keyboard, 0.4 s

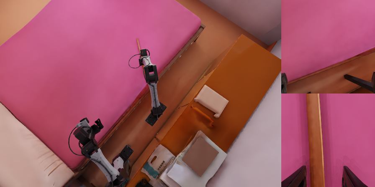R 32 1515 612, -5 96 28, 99 1 17, 44. L -329 1104 -5, -13 80 59, 83 -24 51, 98. Camera 1728, 0 98 19, 100 0 0

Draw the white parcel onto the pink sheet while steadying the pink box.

R> d28 r10 w7 i1 e5 L> d22 f9 w19 i2 e4 l2
